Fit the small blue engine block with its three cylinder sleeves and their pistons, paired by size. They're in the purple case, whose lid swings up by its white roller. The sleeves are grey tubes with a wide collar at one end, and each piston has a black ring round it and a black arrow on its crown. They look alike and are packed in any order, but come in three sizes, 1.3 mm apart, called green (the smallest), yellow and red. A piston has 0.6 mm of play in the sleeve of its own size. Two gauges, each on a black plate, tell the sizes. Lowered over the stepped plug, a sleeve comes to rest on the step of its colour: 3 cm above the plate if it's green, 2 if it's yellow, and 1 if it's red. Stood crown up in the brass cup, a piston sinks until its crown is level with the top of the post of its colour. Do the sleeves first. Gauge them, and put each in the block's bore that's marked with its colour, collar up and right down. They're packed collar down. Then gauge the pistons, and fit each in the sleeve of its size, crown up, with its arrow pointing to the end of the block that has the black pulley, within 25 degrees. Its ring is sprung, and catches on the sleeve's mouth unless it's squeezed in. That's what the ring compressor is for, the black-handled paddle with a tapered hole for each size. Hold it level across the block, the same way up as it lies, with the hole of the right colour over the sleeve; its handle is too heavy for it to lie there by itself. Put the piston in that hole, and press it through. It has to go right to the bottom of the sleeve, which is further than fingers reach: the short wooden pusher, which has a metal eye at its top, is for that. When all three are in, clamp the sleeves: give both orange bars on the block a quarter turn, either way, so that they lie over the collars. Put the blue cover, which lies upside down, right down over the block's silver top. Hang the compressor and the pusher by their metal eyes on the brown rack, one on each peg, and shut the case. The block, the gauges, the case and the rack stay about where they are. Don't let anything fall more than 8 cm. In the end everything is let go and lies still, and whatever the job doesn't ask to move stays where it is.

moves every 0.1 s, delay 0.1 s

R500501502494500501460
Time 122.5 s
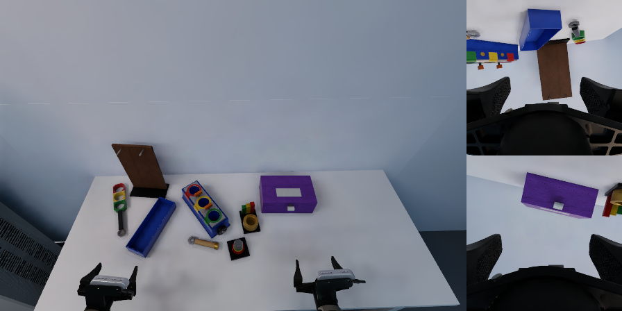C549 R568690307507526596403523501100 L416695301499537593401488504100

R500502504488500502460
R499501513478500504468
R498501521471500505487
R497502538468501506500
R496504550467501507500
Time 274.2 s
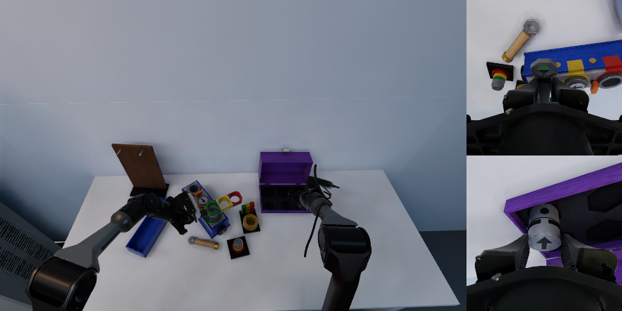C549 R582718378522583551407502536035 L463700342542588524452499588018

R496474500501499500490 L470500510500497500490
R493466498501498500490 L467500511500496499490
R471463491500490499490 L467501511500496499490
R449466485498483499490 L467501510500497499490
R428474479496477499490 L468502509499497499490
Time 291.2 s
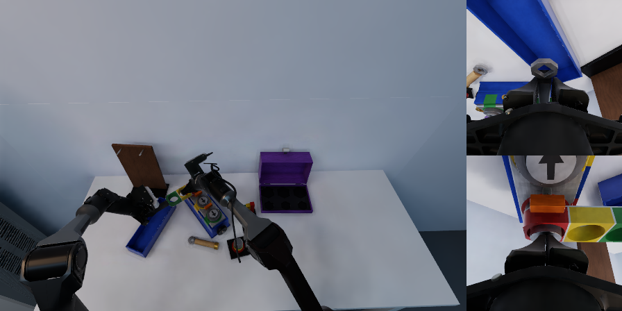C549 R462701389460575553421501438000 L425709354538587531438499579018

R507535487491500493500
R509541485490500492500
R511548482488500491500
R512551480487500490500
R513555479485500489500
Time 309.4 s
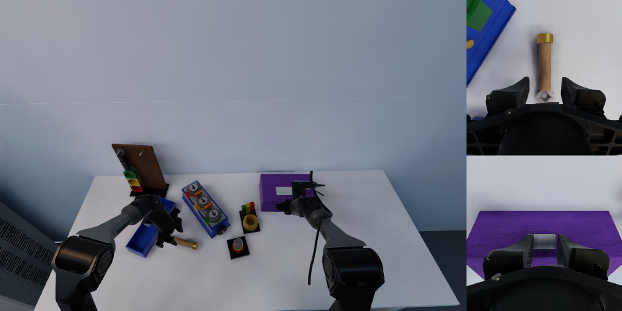C549 R562709366503586551400502502026 L451720337526596492472500404045

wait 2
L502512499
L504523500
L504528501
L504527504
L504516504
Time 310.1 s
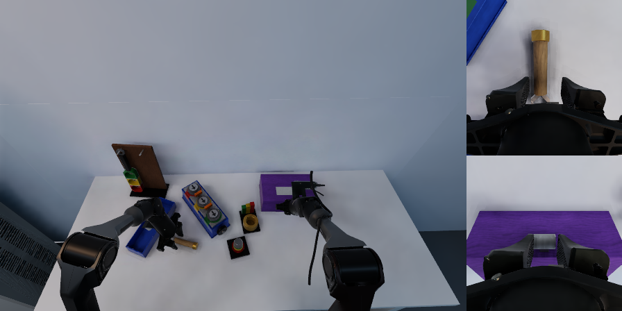C549 R562709366503586551400502502026 L451727335526596489473497404045

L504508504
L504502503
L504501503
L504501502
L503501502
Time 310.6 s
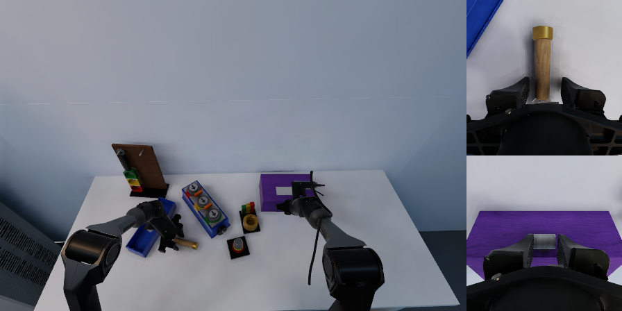C549 R562709366503586551400502502026 L451730336526596491473498404045

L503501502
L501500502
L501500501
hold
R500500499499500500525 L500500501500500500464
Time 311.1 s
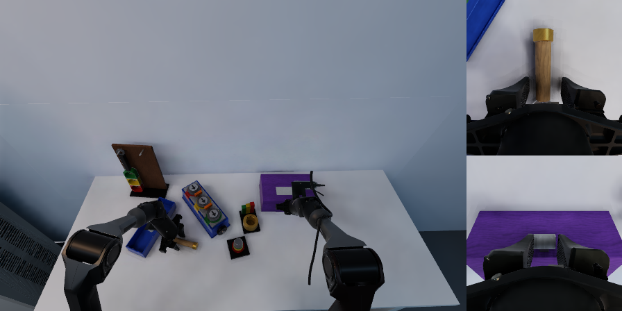C549 R562709366503586551400502502026 L452730336526596491473498404045

R500500499499500500525 L500500501500500500464
R500499499500501500515 L500500500500500500478
R500496500 L500500500500500500490
R500496500 L500500500500500500490
R500496500 L500500499500500500490
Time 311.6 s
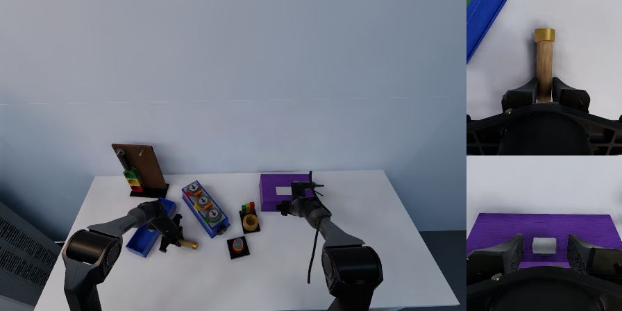C549 R562711366503587550400503501049 L452730337527596492473499404020

R500496500
R499486494 L501489501503502500490
R499475488 L502478501505504501490
R489471485500503504500 L506470504515511501490
R479472485499506507500 L509465508524518502490
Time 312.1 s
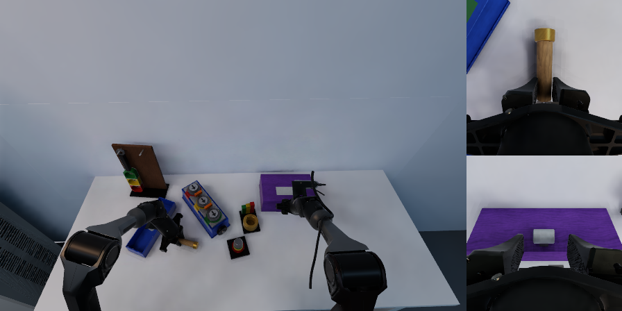C549 R562705364503586552400502502049 L453727337527596494471502404020

R453477493495513512500 L512466510530524503490
R433480501491518516500 L514468514532526503490
R426483506490520516500 L515468515533526504490
R430491507489521514500 L516468516533526504490
R452497503490518510500 L518467516534526504490
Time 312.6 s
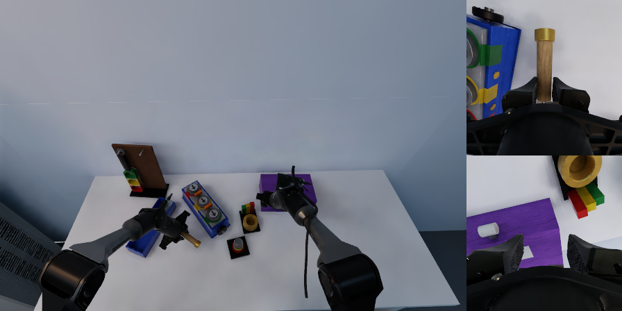C549 R536696363496589544404484524049 L460715339525594525439535429020

R470500501492515506500 L519467517534527505490
R488502500494509503500 L520465517534526506490
R497503500496504500500 L521464517535526506490
R501503500 L522463517535525506490
R501503499 L523462517536525507490
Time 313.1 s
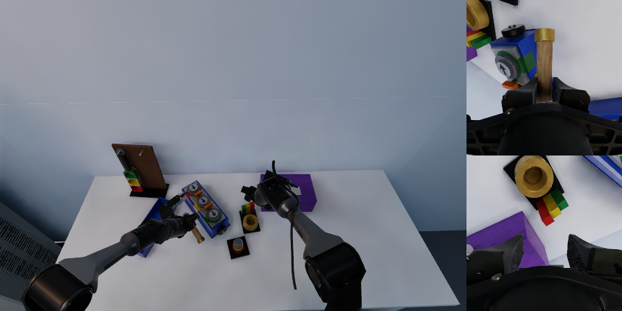C549 R529696362496592540409481536049 L466706343530582549418548470020

R501502500 L524461517536524507490
R501502500 L525460517537523507490
R501502500 L526459517538522508490
L526458516538521508490
L525461516538519508490
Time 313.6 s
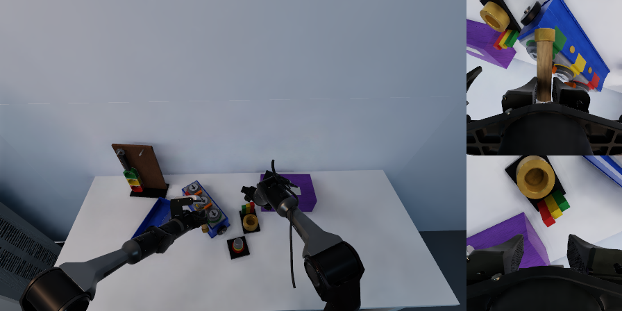C549 R529696362497592538409482537049 L475696348542559569410538521020

L525464515537518508490
L524472513535517509490
L522477511533515508490
L516487507524511506490
L510495504517508504490
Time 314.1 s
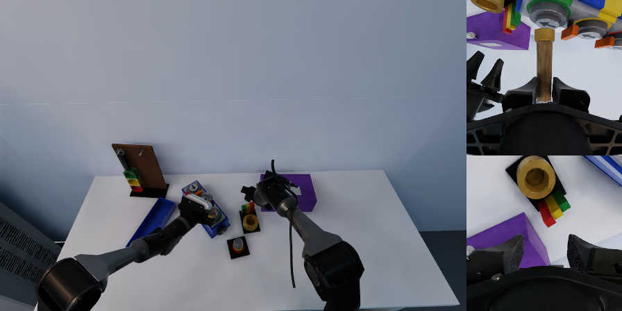C549 R529696362497592538409482537049 L484689354553533578416507554020

L505496501509504502490
L503494501506502500490
L502491501505501499490
L502489501504501498490
L502490501504501498490
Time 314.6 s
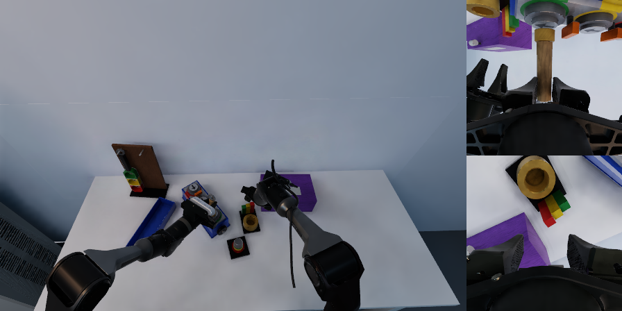C549 R529696362497592538409482537049 L485691355555531578418501557020

L502490501503501498490
L501491501503501498490
L500493501
L500494501
L500496501
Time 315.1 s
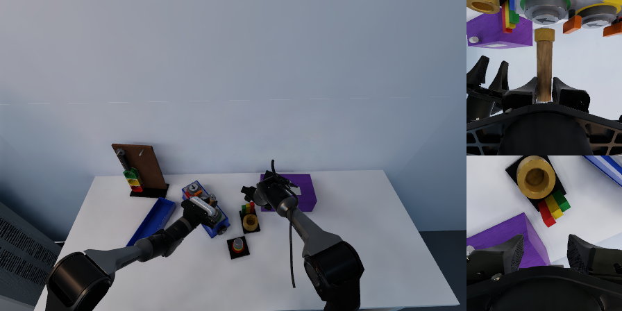C549 R529696362497592538409482537049 L486689355556528578419500558020

L500497501
L500497501
L500498501
L500498500
L500498501
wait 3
L499504501501499499490
L498509501503499498490
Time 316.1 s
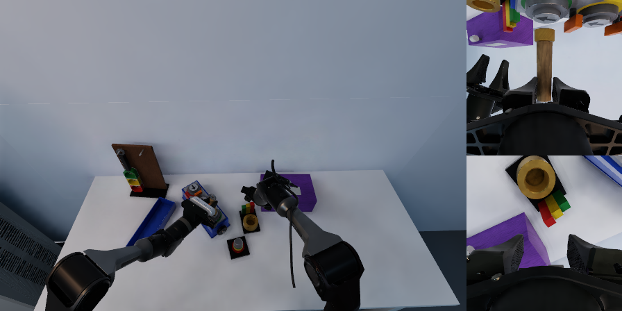C549 R529696362497592538409482537049 L486688355556527578419501558020

L497517499501499499490
L494528498498499502490
L493535496494499505490
L492538495493499506490
L493536496494499505490
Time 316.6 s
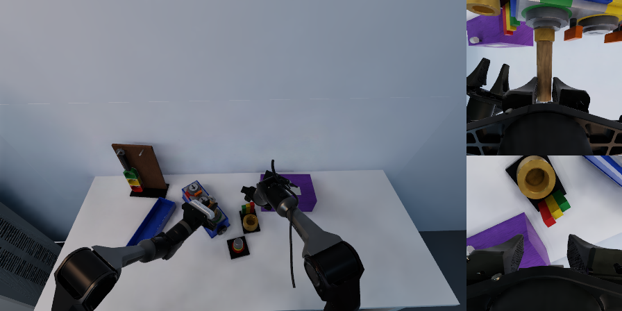C549 R529696362497592538409482537049 L486693354557525578419501559020

L494537496494499505490
L494540495494499506490
L493540495494499506490
L493541494494499506490
L493541494493499506490
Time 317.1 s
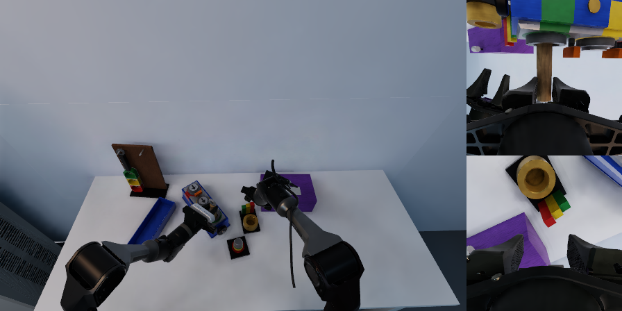C549 R529696362497592538409482537049 L485699354557526578419501559020

L492540493492499507490
L491540493491498508490
L493531494493499506490
L494524496495499505490
L495519498496499503490
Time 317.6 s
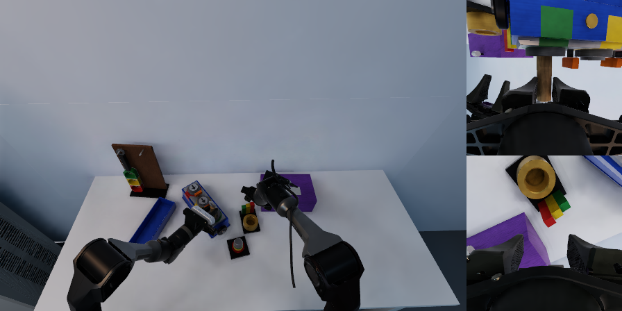C549 R529696362497592538409482537049 L485702354557526578419501559020

L497513499498499502490
L497514499497499502490
L497515498497499503490
L497515498497499503490
L497515498497499503490
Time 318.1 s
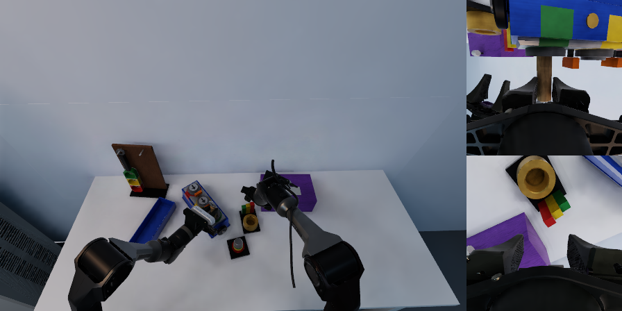C549 R529696362497592538409482537049 L485702354557525578419501559020

L497515498497499503490
L497515498497499503490
L496514498497499503490
L497513498497499503490
L497513498497499503490
L497512498497499503490
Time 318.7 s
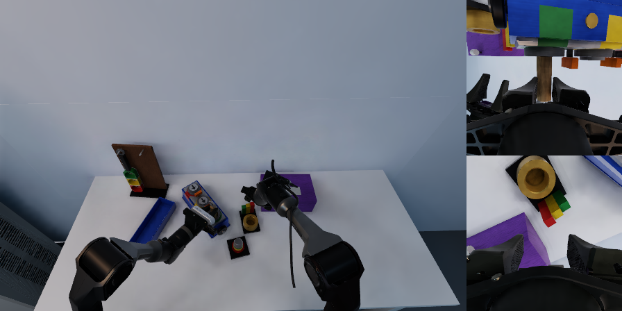C549 R529696362497592538409482537049 L485702355557524579419501558020

L497511498497500503490
L497511498497500503490
L498511498497500502490
L502497500500501499490
L505484503504501496490
L505474503505501496490
L506463504506501495490
L506456503505501496490
L505449503505501496490
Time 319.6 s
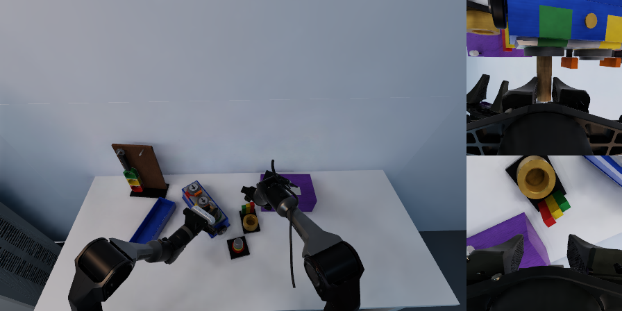C549 R529696362497592538409482537049 L485701355556526579418500558020

L504446502505501496490
L503449500504501496490
L503458501504501496490
L503465502505501495490
L504469502506501495490
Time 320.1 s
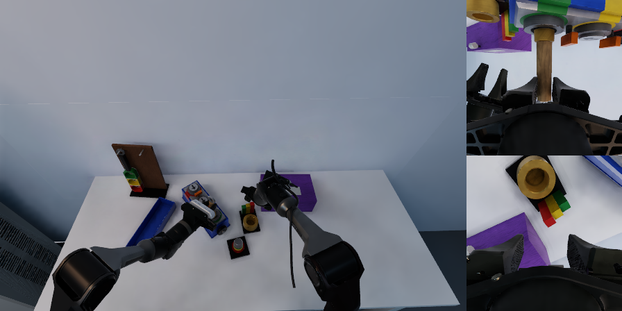C549 R529696362497592538409482537049 L485694354555530578418501557020

L505469503507501494490
L505469503507501494490
L505469503507501494490
L505473502506501495490
L503481502505501496490
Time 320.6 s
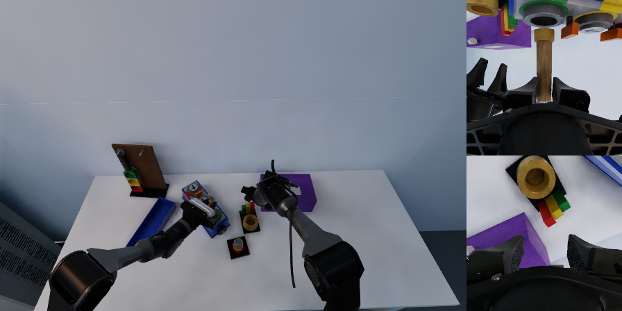C549 R529696362497592538409482537049 L485689355556526579418501557020

L502489501503501498490
L501495500
hold
hold
hold
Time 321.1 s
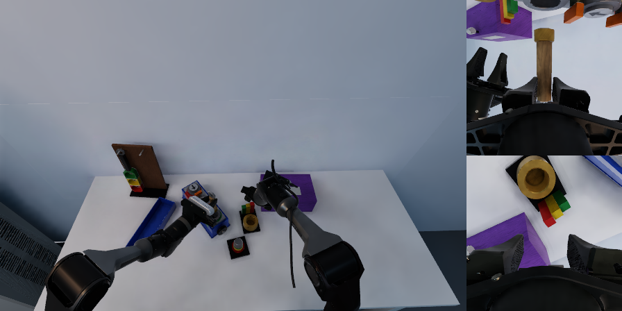C549 R529696362497592538409482537049 L486686355557523579419501558020

hold
L497495505501501499490
L493490509503503498490
L483491522502506499490
L475494532502510500490
L474503533499511502490
L478514528496511504490
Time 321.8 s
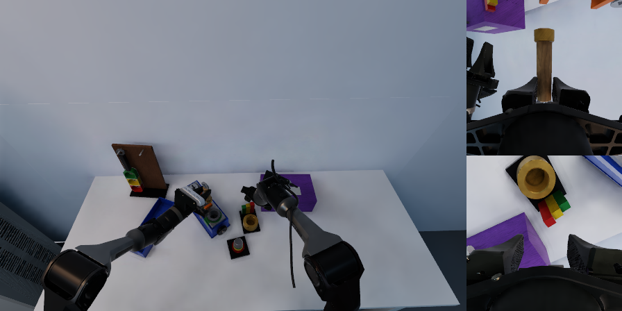C549 R529696362497592538409482537049 L477681365563518575423499564020

L487521517495508504490
L495523507495506503490
L500518502496503502490
L500512501497501501490
L500508501
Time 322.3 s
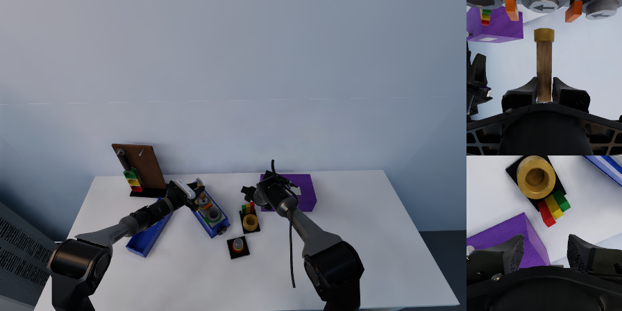C549 R529696362497592538409482537049 L474686369568524569429499570020

L500507501
L500507501
L500507501
L500505501
L500503500
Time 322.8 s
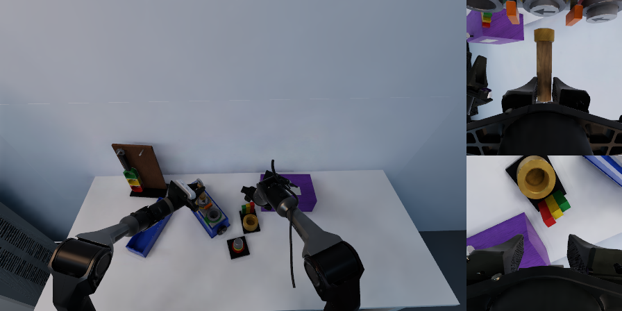C549 R529696362497592538409482537049 L474688369568525569429500570020

hold
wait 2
L499506501
L499512501
L498517500499499501490
L498519499498499502490
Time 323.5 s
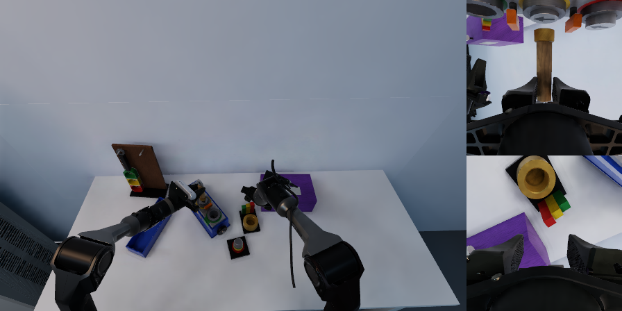C549 R529696362497592538409482537049 L474690369568525569429501570020

L495524497496499503490
L493528497495498505490
L494530496495499505490
L495533495495499504490
L495534495495499504490
